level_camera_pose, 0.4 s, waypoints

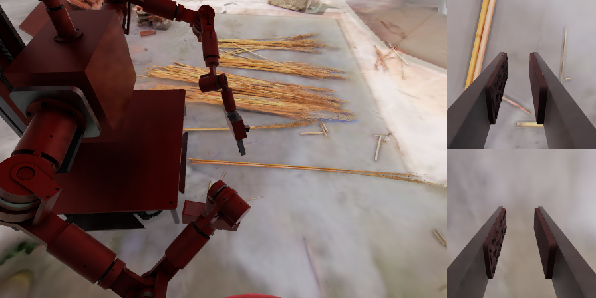R -51 828 322, -12 99 5, 99 12 -11, 23. L 77 825 660, 26 90 -35, 18 -40 -90, 17. Camera 951, 0 78 63, 100 0 0
R487707330488599505599512489023 L519706415526590465518460410017

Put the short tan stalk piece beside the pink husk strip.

R487707327488599506599512489023 L519706414526590464518459411017
